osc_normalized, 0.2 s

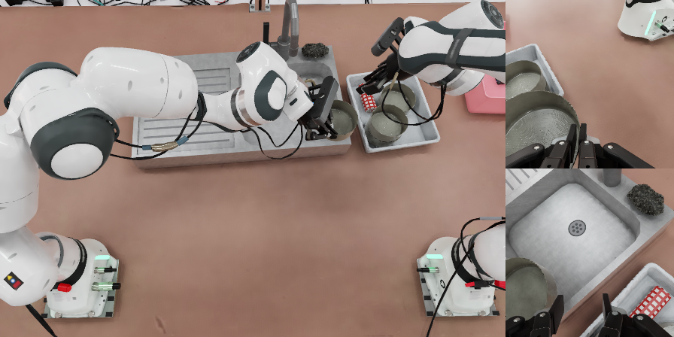R 474 -281 216, 17 42 -89, 81 -57 -11, 47. L 338 -185 176, -23 -67 -71, -92 38 -6, 8. Camera -99 33 1037, 36 1 -93, 0 -100 -1

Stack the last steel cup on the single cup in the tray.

[-0.107, 0.082, 0.067, 0.080, -0.120, 0.165, -0.06, 0.000, 0.000, 0.000, 0.000, 0.000, 0.000, 1.00]
